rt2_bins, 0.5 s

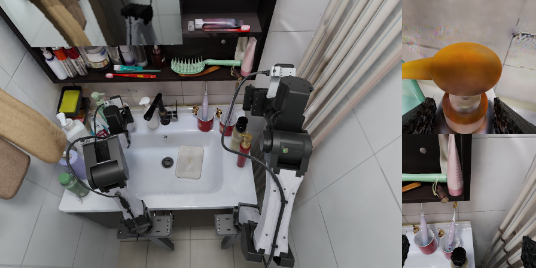R 265 -221 483, 93 -8 -37, -9 -100 0, 94. L 484 325 141, 91 23 -34, 26 -97 3, 48. Camera -160 -32 946, 53 -1 -85, -2 -100 -1

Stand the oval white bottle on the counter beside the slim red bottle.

0 128 128 128 128 128 128 0 128 128 128 128 128 128 126
